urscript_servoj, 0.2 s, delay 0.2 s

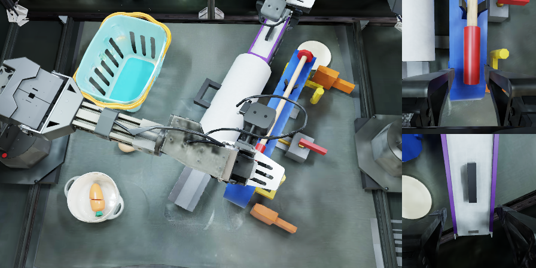R joints -51 25 -7 6 74 -117, 350 -173 88, -11 6 -99, 44 90 1, 69. L joints -15 33 -28 21 75 -86, -84 -79 161, 25 -28 -93, -43 -89 16, 37. Camera -280 9 855, 36 2 -93, 2 -100 -1
servoj([-0.8856, 0.4286, -0.1296, 0.1056, 1.2996, -2.0463]) # right
rq_move(2) # right
servoj([-0.2650, 0.5794, -0.4945, 0.3674, 1.3100, -1.5035]) # left
rq_move(119) # left

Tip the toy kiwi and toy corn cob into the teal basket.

servoj([-0.8865, 0.4519, -0.1111, 0.1079, 1.2680, -2.0510]) # right
rq_move(0) # right
servoj([-0.2708, 0.5608, -0.5072, 0.3683, 1.3297, -1.4942]) # left
rq_move(117) # left
